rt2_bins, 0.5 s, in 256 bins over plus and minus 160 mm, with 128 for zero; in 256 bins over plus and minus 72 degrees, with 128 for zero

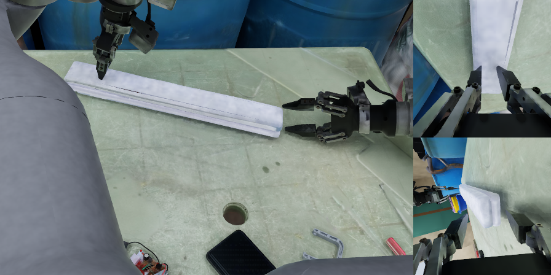R 557 -118 46, 28 90 -34, -10 -32 -94, 62. L 668 235 53, 6 17 -98, -95 31 -1, 24. Camera 0 197 700, 60 -18 -78, -11 -98 14

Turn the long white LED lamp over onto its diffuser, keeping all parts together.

0 122 110 196 128 128 128 24 129 137 196 128 128 129 81
